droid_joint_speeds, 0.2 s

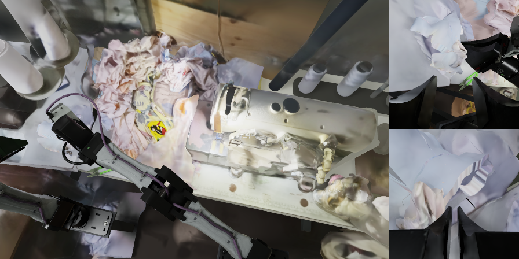R joints 70 161 146 -21 8 6, 257 375 36, 40 71 -57, 87 -50 -1, 8. L joints 82 107 73 -84 60 65, 162 487 130, 83 -35 -43, 12 -65 75, 50. Camera 7 -95 867, 39 9 -91, 21 -98 0

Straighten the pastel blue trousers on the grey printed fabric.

[0.03, -0.13, -0.27, 0.12, 0.02, 0.02, 0.91, 0.00, 0.00, 0.00, 0.00, 0.00, 0.00, 0.42]
